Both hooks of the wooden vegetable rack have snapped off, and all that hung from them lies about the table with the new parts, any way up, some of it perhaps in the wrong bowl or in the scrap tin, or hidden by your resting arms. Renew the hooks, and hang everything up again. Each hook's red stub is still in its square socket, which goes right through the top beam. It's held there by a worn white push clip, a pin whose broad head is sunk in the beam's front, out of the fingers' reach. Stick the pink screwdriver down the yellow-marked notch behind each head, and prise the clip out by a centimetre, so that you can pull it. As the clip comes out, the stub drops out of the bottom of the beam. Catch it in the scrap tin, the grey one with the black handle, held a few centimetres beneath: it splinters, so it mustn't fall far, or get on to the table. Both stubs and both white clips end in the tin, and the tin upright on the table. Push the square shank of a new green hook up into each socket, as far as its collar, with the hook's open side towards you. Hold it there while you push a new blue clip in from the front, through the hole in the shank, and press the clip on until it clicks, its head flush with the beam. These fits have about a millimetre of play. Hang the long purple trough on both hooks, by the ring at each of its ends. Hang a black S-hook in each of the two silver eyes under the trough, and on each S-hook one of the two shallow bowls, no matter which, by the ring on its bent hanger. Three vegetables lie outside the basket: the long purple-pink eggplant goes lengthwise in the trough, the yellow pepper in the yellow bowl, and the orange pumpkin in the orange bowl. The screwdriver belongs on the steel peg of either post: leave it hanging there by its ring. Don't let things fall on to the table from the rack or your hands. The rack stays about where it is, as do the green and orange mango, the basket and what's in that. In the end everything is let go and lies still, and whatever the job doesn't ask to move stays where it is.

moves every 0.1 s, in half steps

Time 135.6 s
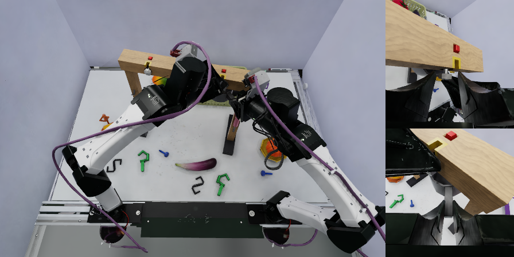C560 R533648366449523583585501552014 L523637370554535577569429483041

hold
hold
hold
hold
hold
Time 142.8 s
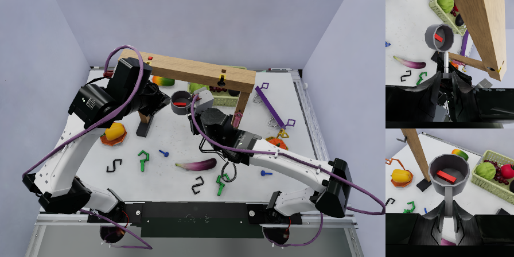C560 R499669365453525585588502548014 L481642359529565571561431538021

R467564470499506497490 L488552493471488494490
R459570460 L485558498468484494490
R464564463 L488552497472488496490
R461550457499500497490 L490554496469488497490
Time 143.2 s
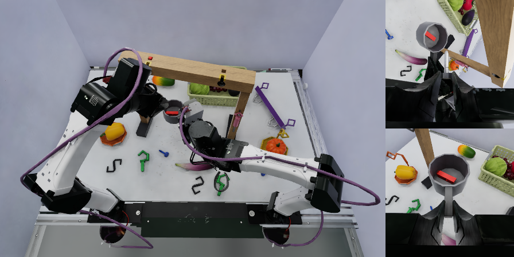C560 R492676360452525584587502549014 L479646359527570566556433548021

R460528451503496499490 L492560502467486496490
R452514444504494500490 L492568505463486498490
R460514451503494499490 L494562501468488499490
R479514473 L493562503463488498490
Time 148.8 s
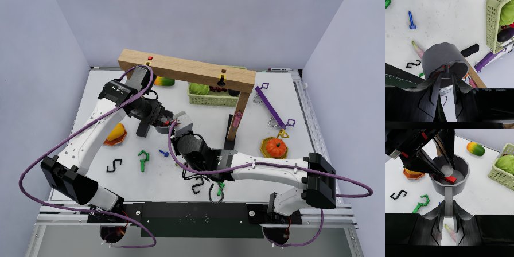C560 R484679352450524583586501552014 L474678364519591536542459581021

L502490504508500498490
L501488503508500498490
R499496502 L501486503508500498490
R497496501 L501486503508500498490
R499496502 L501486503508500498490
R499496502 L501486503508500498490
R497496501 L501486503508500498490
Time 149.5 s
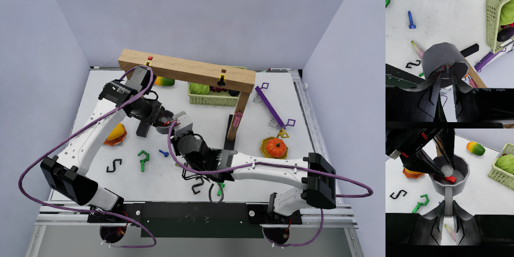C560 R484679352450524583586501552014 L475678364520591536542459581021

L501488503507500497490
L501490503
L500496504
hold
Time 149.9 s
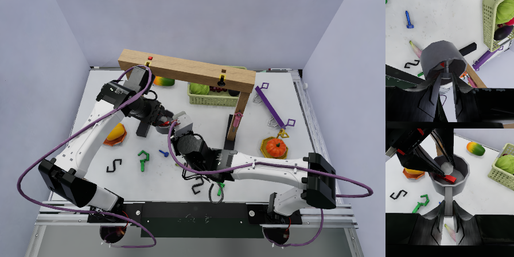C560 R484679352450524583586501552014 L475677364521590538541456580021

hold
hold
hold
hold
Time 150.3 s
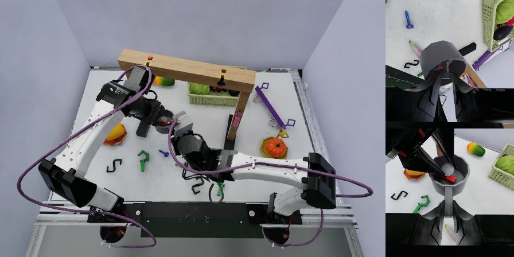C560 R484678352449523583586501552014 L475677364521590539541456580021

hold
hold
L500502500500500500514
L500502500500500500509
L500502500500500500507
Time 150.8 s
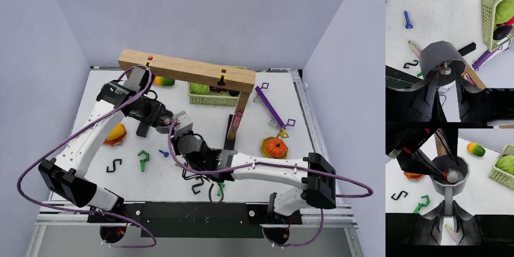C560 R484678352449523583586501552014 L475677365521590539541456580031

hold
hold
hold
hold
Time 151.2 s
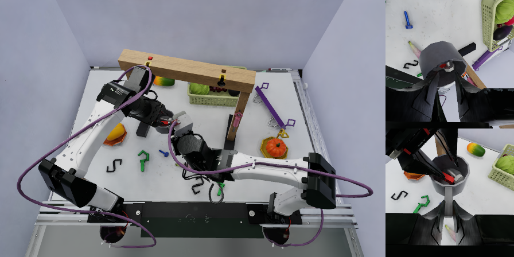C560 R484678352449523583586501552014 L475677365521590539541456580030

L494478491497500505500
L486456484493498507500
L488436485496500507500
L491430492500504504500
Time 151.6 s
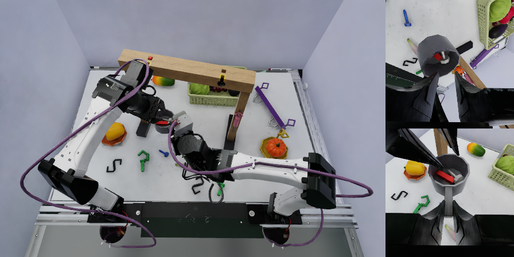C560 R484678352449523583586501552014 L474669364521589541541454579030

L489446498508514505500
L487456506519522507500
R493484519498498492490 L483460513530532509500
R484468537495496485490 L478450519539536506500
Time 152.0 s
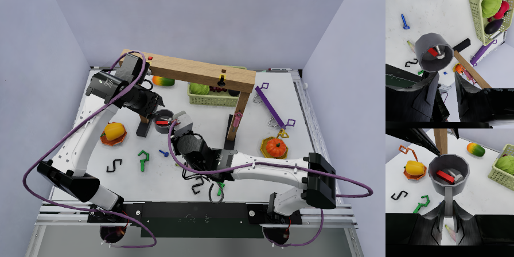C560 R484677352449524583585501552014 L473663366522586545548450572030

R476446553495496485490 L483442520543536503500
R474446564496496483490 L488444516542536500500
R481462564495494478490 L496452514538534503500
R487492544493494477490 L501468513527528503500
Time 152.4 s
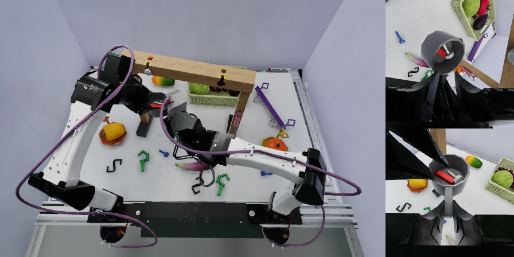C560 R479663362450523583586502551014 L469656367528577557556439555030

R485492543494492480490 L503468514527526503500
R484484544496492481490 L501466513529528502500
R479466556496494483490 L497460512535528501500
R486474545499496487490 L499462509529524499500
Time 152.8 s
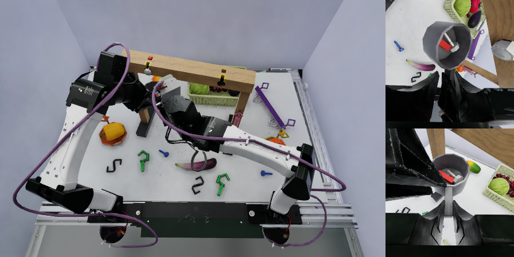C560 R476656368450525583585500552014 L468653369532571562562434543030

R494478543497496489490 L499454509536528499500
R500484542497494489490 L499450509542532500500
R501474555498496492490 L494446510548536502500
R507466561500498496490 L493436507554540503500
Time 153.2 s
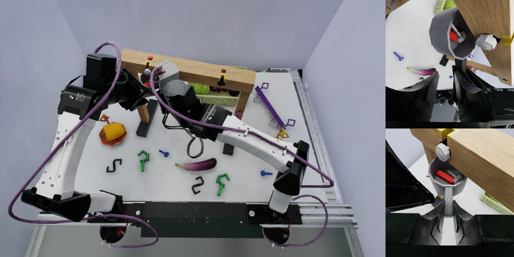C560 R475649375450524583586500552014 L466649369539561569565429526030

R506484544500498493490 L497430508557542503500
R501502524498496492490 L499432509558542506500
R496518510497494489490 L502436508555540506500
R496520507496494491490 L502440508552536507500
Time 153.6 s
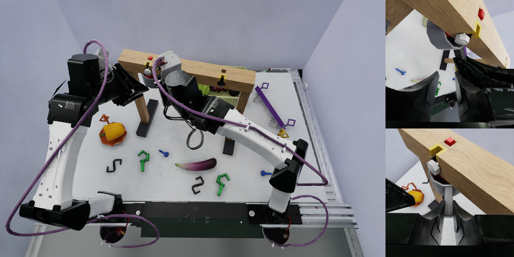C560 R477646378451524584586500551014 L463642370548546574568427501030

R496516507498494492490 L505450508542528505500
R496516510498496492490 L510462514530522505500
R496514510497496493490 L513472517521516504500
R496514510497496493490 L512480522515512502500
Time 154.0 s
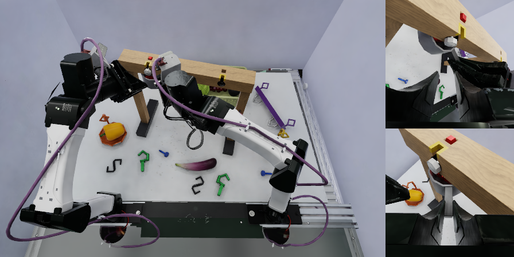C560 R476646378450524583586500551014 L463638371553539576569428489030

R496512510499496494490 L512484526512510500500
R496512510499496494490 L510484530509508501500
R496512510499496494490 L510484530509506501500
R496512510499496494490 L508480524512506500500
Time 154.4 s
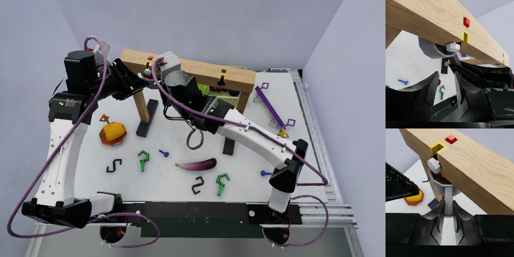C560 R476646378450524583586500551014 L463640374553540575569428489030

R496512510499496494490 L508472517513506501500
R496512510499496494490 L507468511514506500500
R496512510499498494490 L506470509513506501500
R499508509 L505470510513506501500
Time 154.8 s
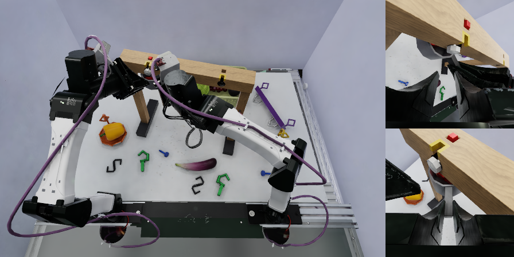C560 R476648379450526582585498553014 L463640374553540575569428489030

R500504504 L506470509513506501500
L506470509513506501500
R502496501 L506472509513506501500
R502496501 L506472509513506501500
R502496501 L505472510513506501500
R502496501 L506472509513506501500
R502496501 L506472509513506501500
R502496501 L506472509513506501500
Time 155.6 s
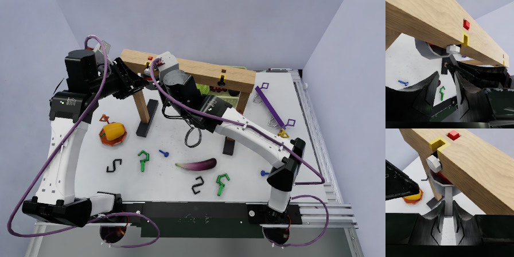C560 R476648379450526582585498553014 L463640374553540575569428489030

R502496501 L505472510512506500500
L505472510513506501500
L506474509512506500500
L507480504510506499500
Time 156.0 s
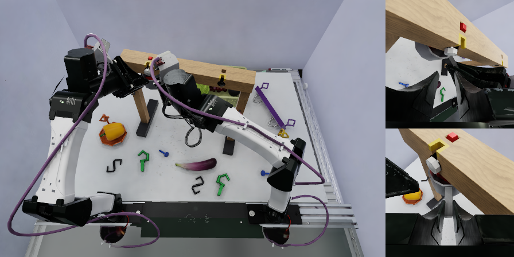C560 R476648379450526582585498553014 L464639375553538575569429487030

L507482504507506500500
L507482504507506500500
L505482503507506500500
L505484503507506500500
L505484503507506500500
L505484503507506500500
L505484503507504500500
L505484503507504500500
L505484503507504500500
L505484503507504500500
L505484503507504500500
L505484503507504500500
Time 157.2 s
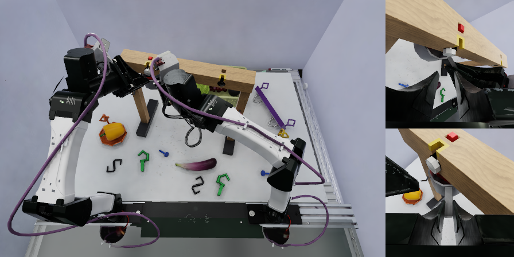C560 R476648379450526582585498553014 L464638375554537576569429486030

L503488502506504499500
L503492502
L502496501
hold
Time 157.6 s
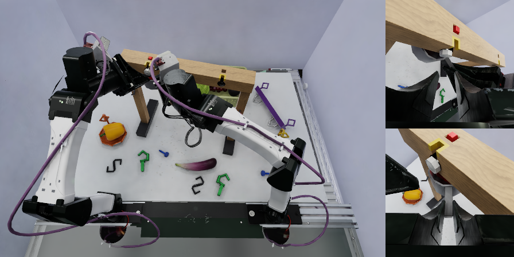C560 R476648379450526582585498553014 L464637375555535576569429484030

hold
hold
L501500503500502500511
L499500502500500500511
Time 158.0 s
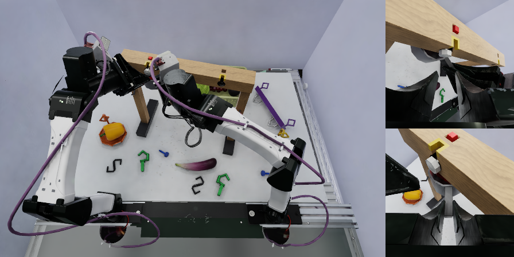C560 R476648379450526582585498553014 L464637375555535575568429483036

L499500502500500500508
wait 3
L500498514
L502496523502500501500
L504496528
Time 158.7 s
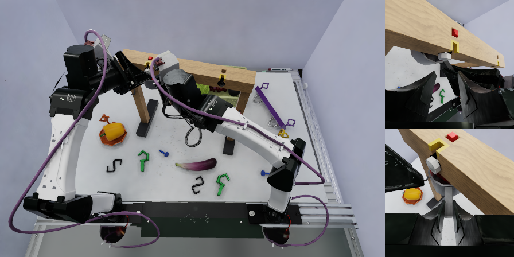C560 R476648379450526582585498553014 L465636377556535575568429483040

L505500527
L503500521
L503498518
L504498517
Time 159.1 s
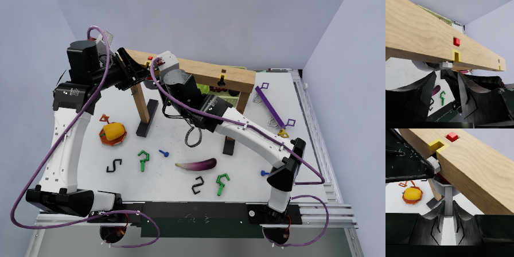C560 R476648379450526582585498553014 L465637381556536575568429483040

L505498518
L505500518
L503498514
L502500508
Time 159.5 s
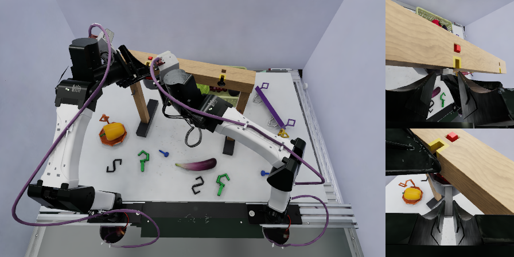C560 R476648379450526582585498553014 L466637384556535575568429483040

hold
hold
hold
hold
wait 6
